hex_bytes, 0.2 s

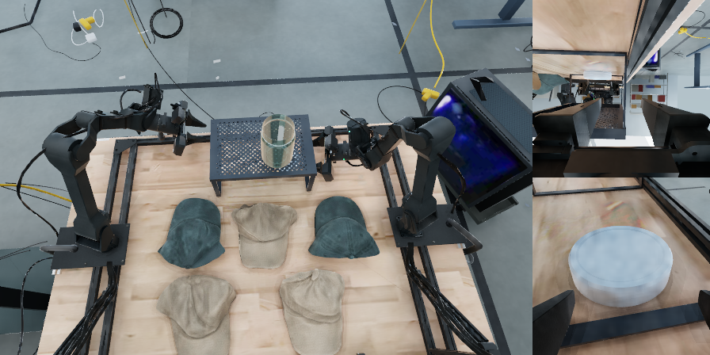R 139 908 532, -92 37 12, 13 0 99, 79. L -216 863 595, 90 43 5, -7 3 100, 51. Camera 940, 0 90 44, 100 0 0

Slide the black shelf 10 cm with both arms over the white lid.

7FE8896DC7A06EE8350008008008008008008005EB
